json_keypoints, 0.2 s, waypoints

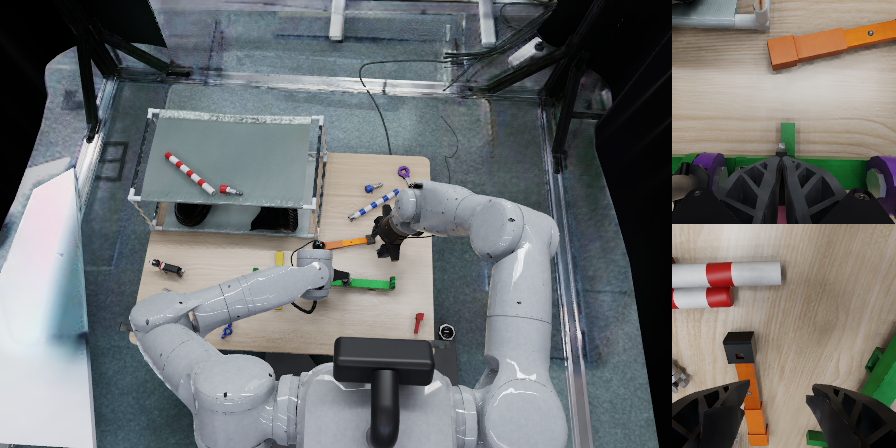R 438 -25 69, -4 33 -94, -99 -15 -1, 44. L 349 116 51, 27 -1 -96, 0 -100 1, 0. Camera -23 53 1304, 38 2 -92, 5 -100 0
{"right": {"points": [442.4, -64.4, 182.6, 469.0, -20.3, 69.6, 406.2, -29.9, 68.9]}, "left": {"points": [316.2, 116.5, 166.7, 349.2, 105.6, 51.4, 349.2, 125.6, 51.2]}}

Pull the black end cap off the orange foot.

{"right": {"points": [458.0, -63.7, 181.9, 483.7, -22.4, 67.5, 420.1, -34.0, 67.3]}, "left": {"points": [316.1, 116.4, 166.7, 349.1, 105.4, 51.4, 349.1, 125.7, 51.2]}}
